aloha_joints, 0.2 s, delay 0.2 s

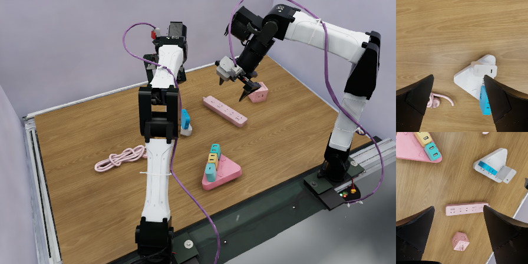R joints 35 93 102 -74 -23 -76, 281 -67 257, 7 53 -84, 88 36 30, 76. L joints -33 135 139 -58 -27 -16, 511 75 177, 67 11 -74, -4 -98 -19, 80. Camera -342 371 837, 62 -33 -71, -46 -89 1
[-0.569, 2.350, 2.419, -1.009, -0.475, -0.281, 0.98, 0.607, 1.615, 1.773, -1.286, -0.399, -1.332, 0.93]

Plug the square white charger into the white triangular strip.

[-0.570, 2.351, 2.427, -1.010, -0.480, -0.283, 0.98, 0.607, 1.615, 1.773, -1.286, -0.399, -1.332, 0.93]
